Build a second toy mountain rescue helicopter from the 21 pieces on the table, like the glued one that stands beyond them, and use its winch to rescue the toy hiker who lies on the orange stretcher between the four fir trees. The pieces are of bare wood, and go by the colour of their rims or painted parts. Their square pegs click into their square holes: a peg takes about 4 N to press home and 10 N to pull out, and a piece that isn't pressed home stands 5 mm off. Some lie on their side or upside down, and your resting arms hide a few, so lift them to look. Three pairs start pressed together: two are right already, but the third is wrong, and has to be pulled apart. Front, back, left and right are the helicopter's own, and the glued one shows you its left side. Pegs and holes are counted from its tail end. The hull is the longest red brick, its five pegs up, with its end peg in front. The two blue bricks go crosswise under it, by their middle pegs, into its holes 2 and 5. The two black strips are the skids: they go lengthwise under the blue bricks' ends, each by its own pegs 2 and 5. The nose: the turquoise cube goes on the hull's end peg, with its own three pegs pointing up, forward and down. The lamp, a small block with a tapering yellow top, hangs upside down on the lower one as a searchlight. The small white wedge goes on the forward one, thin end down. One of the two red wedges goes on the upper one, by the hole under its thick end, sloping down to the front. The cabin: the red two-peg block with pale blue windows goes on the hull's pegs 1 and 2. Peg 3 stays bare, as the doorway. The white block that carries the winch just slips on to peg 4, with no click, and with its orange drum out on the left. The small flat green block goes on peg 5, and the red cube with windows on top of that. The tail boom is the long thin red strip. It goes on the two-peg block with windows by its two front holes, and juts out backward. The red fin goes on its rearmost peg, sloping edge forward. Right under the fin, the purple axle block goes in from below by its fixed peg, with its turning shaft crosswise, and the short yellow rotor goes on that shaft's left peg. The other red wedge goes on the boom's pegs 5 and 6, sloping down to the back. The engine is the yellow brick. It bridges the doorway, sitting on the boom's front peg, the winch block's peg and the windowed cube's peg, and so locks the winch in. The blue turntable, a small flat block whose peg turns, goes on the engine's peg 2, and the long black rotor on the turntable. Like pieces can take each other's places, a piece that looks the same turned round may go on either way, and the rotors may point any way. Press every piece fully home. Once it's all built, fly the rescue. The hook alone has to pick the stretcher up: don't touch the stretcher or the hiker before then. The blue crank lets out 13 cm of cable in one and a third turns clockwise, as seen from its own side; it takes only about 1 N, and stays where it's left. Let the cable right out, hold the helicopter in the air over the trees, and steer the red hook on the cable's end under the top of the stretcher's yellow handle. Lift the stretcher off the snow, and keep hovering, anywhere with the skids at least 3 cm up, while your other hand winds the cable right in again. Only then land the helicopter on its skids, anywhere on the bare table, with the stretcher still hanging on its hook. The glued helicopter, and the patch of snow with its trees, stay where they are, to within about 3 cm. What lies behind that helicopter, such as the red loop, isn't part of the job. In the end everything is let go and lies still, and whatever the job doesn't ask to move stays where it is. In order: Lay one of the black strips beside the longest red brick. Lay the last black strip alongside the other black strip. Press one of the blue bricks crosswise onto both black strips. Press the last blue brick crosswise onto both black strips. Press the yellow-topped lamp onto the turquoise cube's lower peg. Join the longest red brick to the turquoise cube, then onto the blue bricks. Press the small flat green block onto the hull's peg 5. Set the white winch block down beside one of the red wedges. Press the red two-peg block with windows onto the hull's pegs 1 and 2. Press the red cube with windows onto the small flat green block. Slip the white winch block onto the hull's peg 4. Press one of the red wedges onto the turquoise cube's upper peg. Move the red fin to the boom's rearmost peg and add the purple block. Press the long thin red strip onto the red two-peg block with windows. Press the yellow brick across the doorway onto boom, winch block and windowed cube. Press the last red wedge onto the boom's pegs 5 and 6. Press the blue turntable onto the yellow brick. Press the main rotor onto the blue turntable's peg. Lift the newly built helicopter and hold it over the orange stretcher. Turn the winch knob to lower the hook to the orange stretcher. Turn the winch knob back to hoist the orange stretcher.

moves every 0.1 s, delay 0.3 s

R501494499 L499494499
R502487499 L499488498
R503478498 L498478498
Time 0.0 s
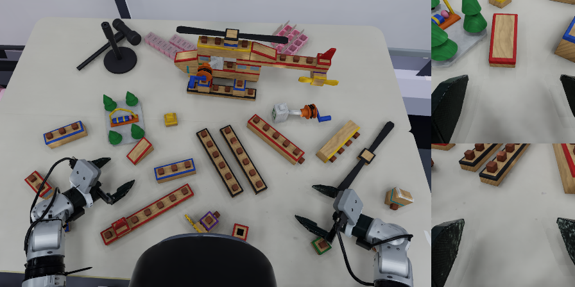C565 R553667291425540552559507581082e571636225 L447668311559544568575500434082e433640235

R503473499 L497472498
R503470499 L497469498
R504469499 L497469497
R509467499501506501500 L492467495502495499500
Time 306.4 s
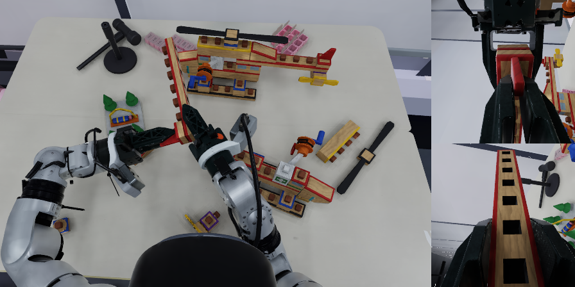C565 R490616321451506587518598504031e529647255 L486618310596482520517598505006e431622263

R508497503500503501490
R506497502
R506498502
R503498501501501500490 L500499500
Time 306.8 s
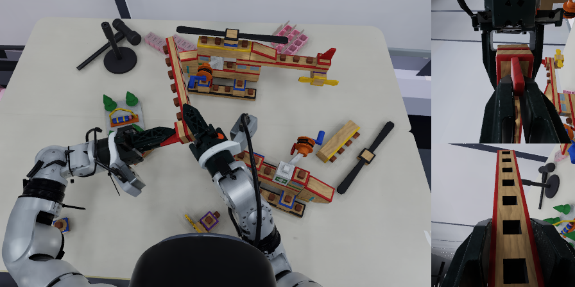C565 R490616321452505587518598504031e529647255 L486618310596482520518598506006e431622263

R500498499501499500490
R501498499
hold
R502498500
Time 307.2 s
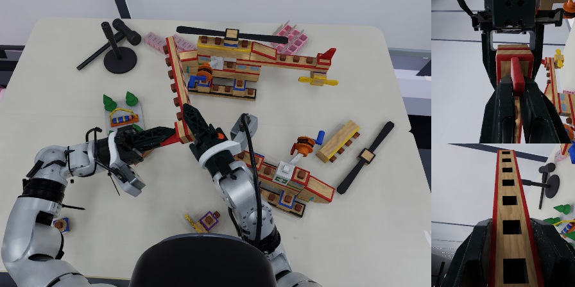C565 R490616321452505587518598504031e528647255 L486618310596482520518598505006e431622263

R502498500
R502498501
R502499501
hold
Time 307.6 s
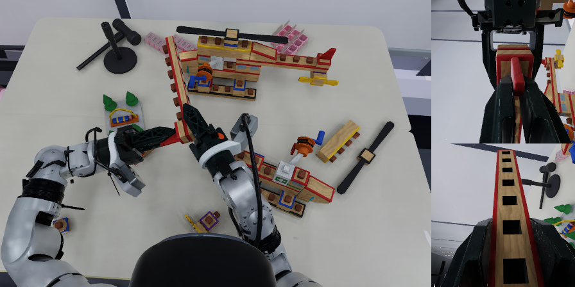C565 R490616321451505587518598504031e529647255 L486617310596482520518598505006e431621263

hold
hold
R501500500500501500518
R501500500500501500518
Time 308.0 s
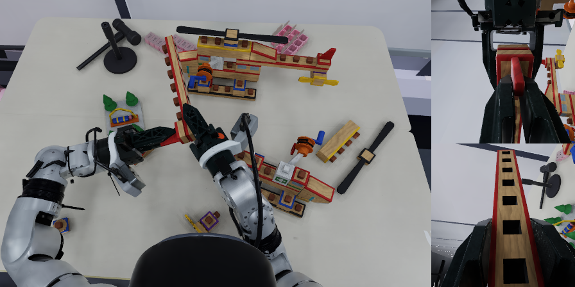C565 R490616321451505587519598505031e529647256 L486617310596481520518598505006e431621263

R501500500500500500516
R499502500 L502499499
R499502500 L502499499
R498501500 L502499499
R498501500 L501498499
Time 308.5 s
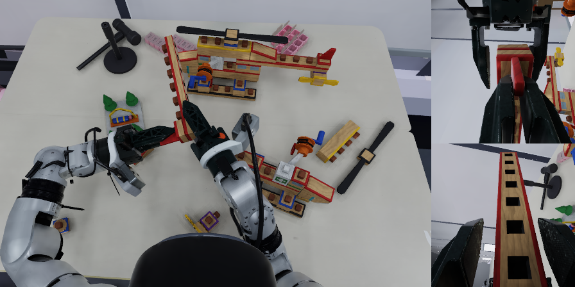C565 R491615321452504587518598505048e529647256 L486618310596482521517598506006e431621263

R505500497 L501498499
R511499495
R520497491
R525496490500500500500
R532499489503499493500
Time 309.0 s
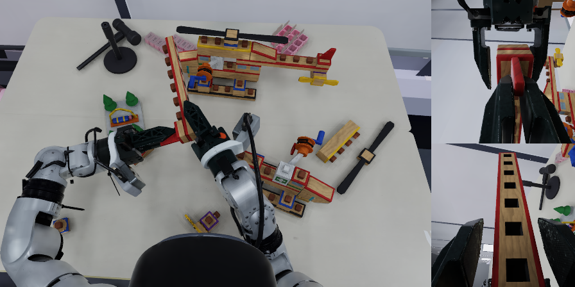C565 R491616321452505587519598505048e530647255 L486618310596482521517598505006e431621263

R536501489505499487500
R536505490507498482500 L502495496498499503495
R533506491508497482500 L504490493496498507495
R532507492508497482500 L507483487493496512495
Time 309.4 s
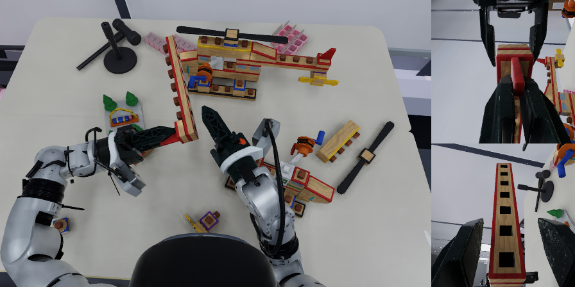C565 R501616318452507587524597506048e537648254 L486617310596482520518598505006e430621263

R530506493508497482500 L510482484490495515495
R529506493508498483500 L510489484488494517495
R528507494509499483500 L510497486488495517495
R530507494509499482500 L508504489488494517495
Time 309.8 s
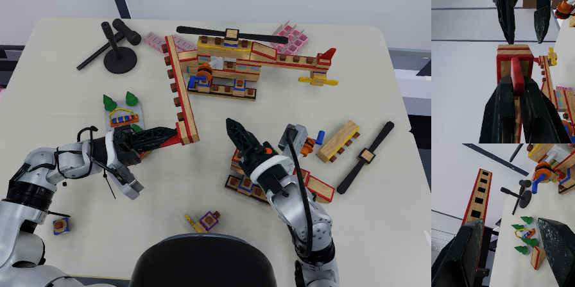C565 R512619314451511586546588514048e551647251 L487613307597494524505600502006e426615259

R533506495509498480500 L506509491488494518495
R533505495508498480500 L505513492488493519495
R531505495506498482500 L504514492489493519495
R532507495506498482500 L503515492489493519495
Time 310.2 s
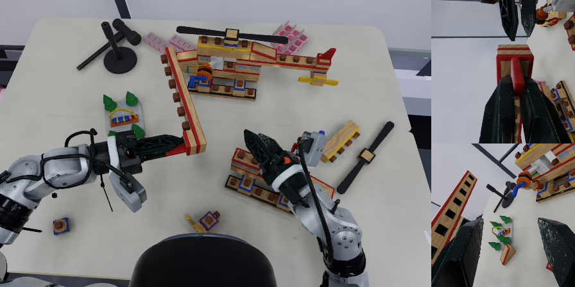C565 R521622312451515586564574523048e562643245 L490612301594519529483598490006e422603253

R535509495506498480500 L502514492489493520495
R537510496507497478500e518482478 L502514493488492520495
R537510495507497478500 L500515493488491520495
R537510496507497478500 L500516493488492520495
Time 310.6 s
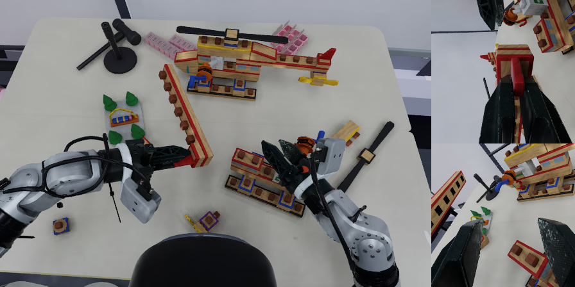C565 R530626309450520584576556532048e570638238 L493615297585544530462590478006e422598251

R537509496507498478500 L500516494488492520495
R539509496507498477500 L500515494488491520495
R539509495507498476500 L498516494489490521495
R537508496507498478500 L497516495489490521495
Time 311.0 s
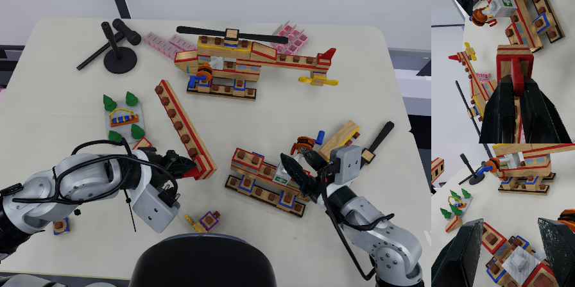C565 R540630306450527582585534540048e574633231 L494619293570566529443575465006e424597255

R534505497508498480500 L497516495489490521495
R524500500506500487500 L497515496489489520495
R515496501504501492500 L497514497490489520495
R509495502502502497500 L498518497490489520495
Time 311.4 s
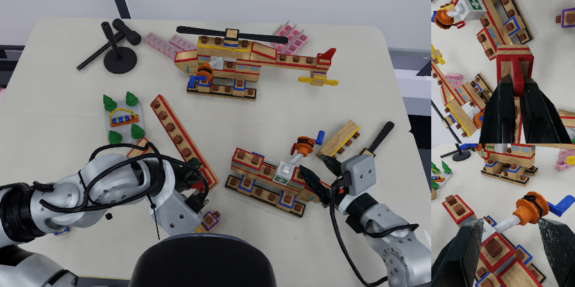C565 R550636303453535581588511546048e576630225 L496623289549584523430554454006e430595265

R508496501502502498500 L500522496490489520495
R507496501502502498500 L501530496492490518495e534487517
R507496501501502498500 L502536496494491515495e533493515
R506497501 L501537495494491513495
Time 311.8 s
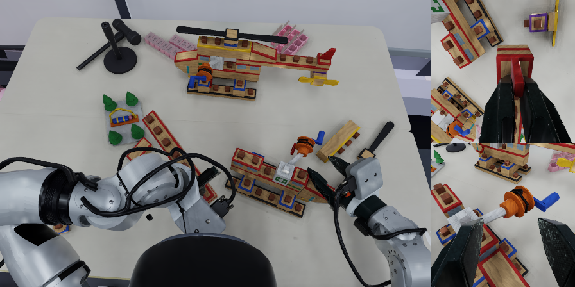C565 R553636302455536582588503547048e576629223 L497628284525596515422529444006e441591275

R504499501 L501534496495493510495
R502500500 L502526500498494507495
L502522502499495505495
L503518503500496503495
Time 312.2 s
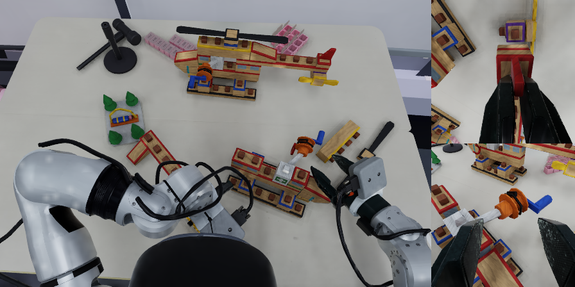C565 R555635303456536583589501546048e576628223 L498640281505600507422509438006e453589280

L502513504501496502495
L502510505
L503509506
L503509506502499499495
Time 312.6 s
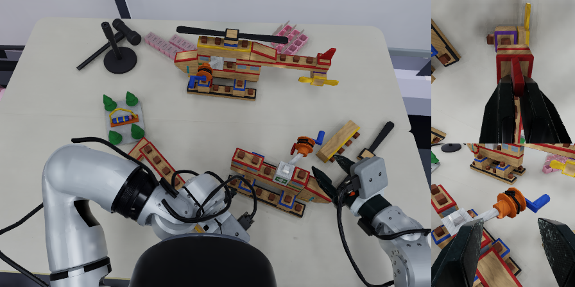C565 R555635303457536583589501546048e576628223 L498647279498600503424500435006e459592283

L504509506
L504509506502499500495
L504508505
L503505506
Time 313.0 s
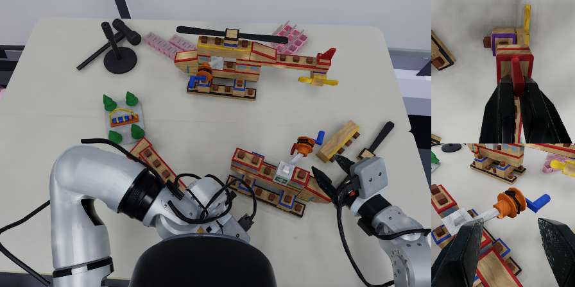C565 R555635303457536583589501546048e576628223 L498650278496600503425499434006e460594284

L502502506
L503501506
L503500506
L503500506
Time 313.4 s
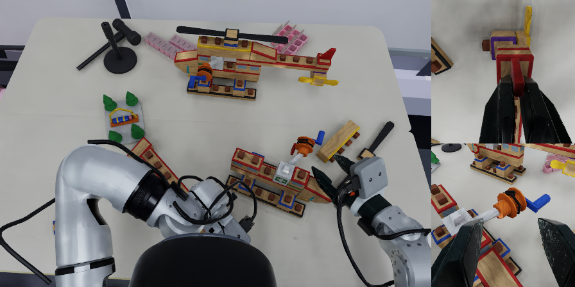C565 R555635303457536583589501546048e576628223 L498653278495600503425498434006e461596284

L503500506
L502500504
L501501502
hold
hold
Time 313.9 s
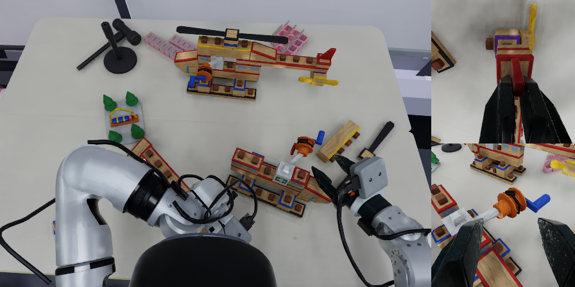C565 R555635303457536583589501546048e576628223 L498653279496600504426500433006e461596284

hold
hold
L500502501498500498495
L500505502497500497495
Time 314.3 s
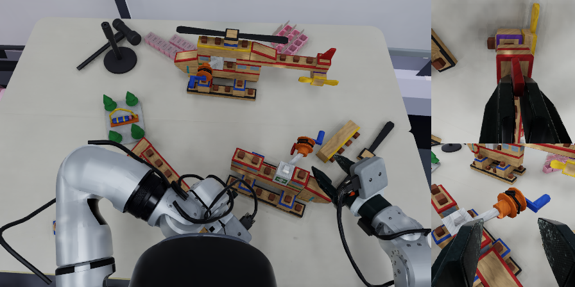C565 R555635303457536583589501546048e576628223 L499653280496600505426500433006e461596284

L501507502497501496495
L502507502497501496495
L501505502498501497495
L500503501
hold
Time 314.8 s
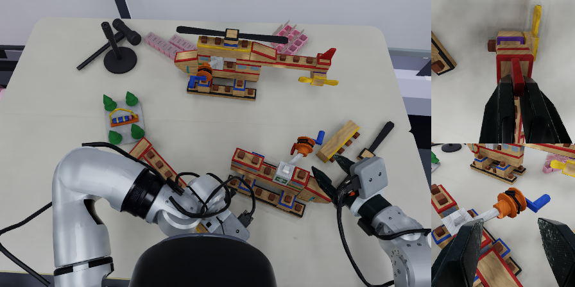C565 R555635303457536583589501546048e576628223 L499655280499600501426500433006e459598284

hold
L500501500
L500502500
L500503500
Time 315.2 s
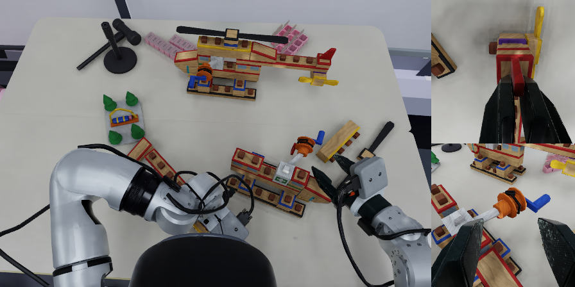C565 R555635303457536583589501546048e576628223 L499656281501600500426501433006e458599284

L500502500
L500502500
L500501499
L500501499499500501495
L499501498
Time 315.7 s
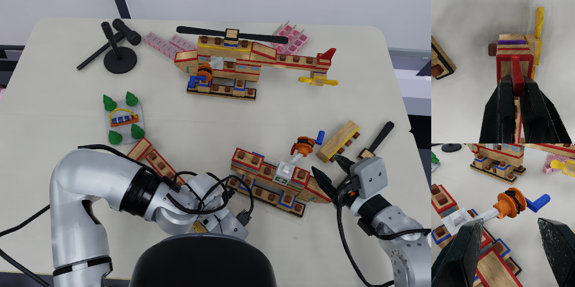C565 R555635303457536583589501546048e576628223 L499657281501600500426501433006e457599284

L499501498
hold
hold
hold
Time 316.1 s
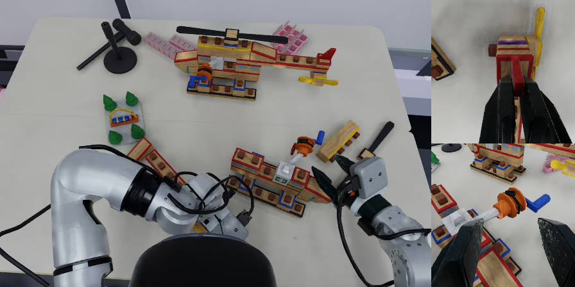C565 R555635303457536583589501546048e576628223 L499657280501600500426501433006e458600284

L499504499
L499508499
L499509499
L498509498499500501495
L498506498497500503495
L499505498496499503495
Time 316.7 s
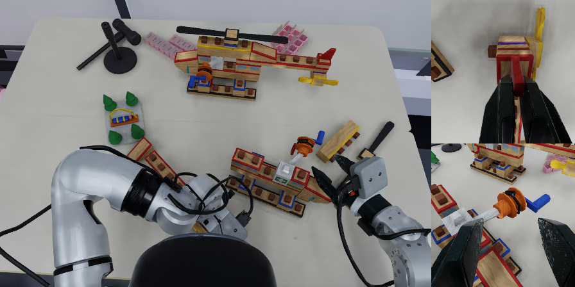C565 R555635303457536583589501546048e576628223 L499658280501600499426500433006e458600284

L498505497499499502495
L498505496502499500495
L497505496501500499495
L496506498497500497495
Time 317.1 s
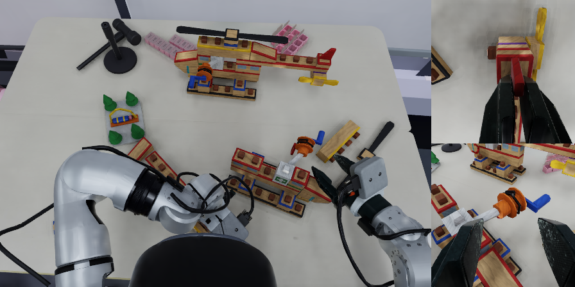C565 R555635303457536583589501546048e576628223 L499659280500600498426498433006e458601284

L497505498496500499495
L499505497498500502495
L500504499
L501502500501500501495
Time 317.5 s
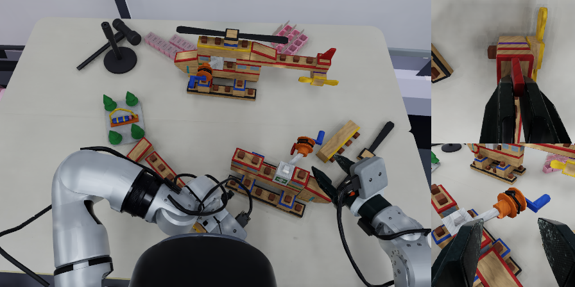C565 R555635303457536583589501546048e576628223 L498659280502600499426501433006e458601284

L501501501
L501500501
hold
hold
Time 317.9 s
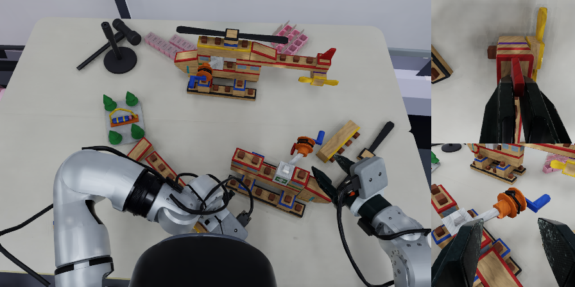C565 R555635303457536583589501546048e576628223 L499659280500600499426500433006e458601284

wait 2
L501494501
L500487501
L493480500495500503495
L487476498489500506495
L482477497483500507495
L480479498480499506495
L480477499478498502495
